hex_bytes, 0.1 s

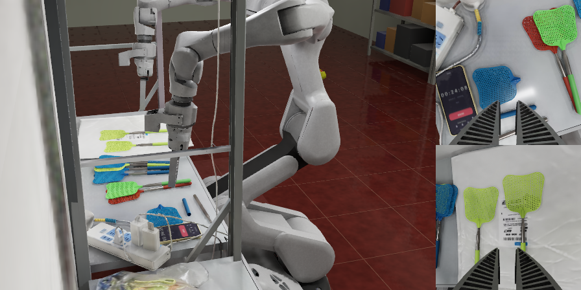R -290 691 1977, -5 97 -23, -13 22 97, 25. L -130 715 1394, -13 99 1, 5 0 100, 25. Base. Camera 822, 0 40 92, 100 0 0

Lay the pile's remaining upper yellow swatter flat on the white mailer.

7948188478027C7809C82800800800800800800C77800800800
